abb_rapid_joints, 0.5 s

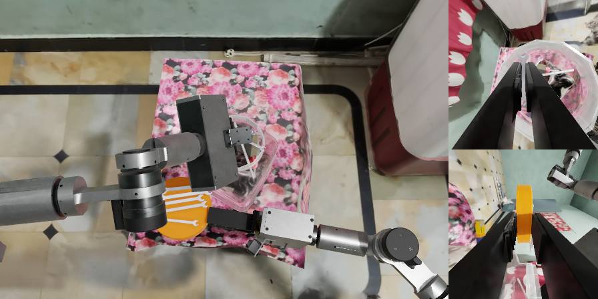R joints 129 -65 -108 -87 -57 -41 1, 341 -55 217, 18 98 -2, 1 2 100, 19. L joints -8 90 -19 -64 -44 64 -4, 492 -100 241, 40 -43 -81, -91 -16 -37, 5. Camera 240 -89 917, 31 3 -95, 1 -100 -3
T_ROB_R: MoveAbsJ [128.9,-64.7,-107.5,-87.1,-56.9,-40.6,0.8], vmax, fine, tool0;
T_ROB_R: g_MoveTo 19.5;
T_ROB_L: MoveAbsJ [-7.9,90.4,-19.2,-63.9,-43.8,63.7,-3.8], vmax, fine, tool0;
T_ROB_L: g_MoveTo 5.0;

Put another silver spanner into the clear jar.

T_ROB_R: g_MoveTo 0.0;
T_ROB_L: MoveAbsJ [-12.9,95.8,-15.2,-45.1,-62.1,60.6,35.4], vmax, fine, tool0;
T_ROB_L: g_MoveTo 1.1;
